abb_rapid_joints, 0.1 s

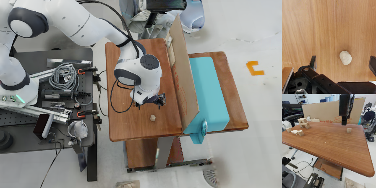R joints -3 31 -11 -109 6 142 74, 620 -155 69, 2 -4 -100, 100 -3 2, 88. Camera 550 -757 1226, 3 51 -86, 100 -5 0
MoveAbsJ [-3.0,31.4,-11.1,-108.9,6.3,141.7,74.4], vmax, fine, tool0;
g_MoveTo 87.8;

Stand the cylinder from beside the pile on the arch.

MoveAbsJ [-7.0,36.0,-9.6,-100.9,8.2,136.9,69.4], vmax, fine, tool0;
g_MoveTo 88.2;
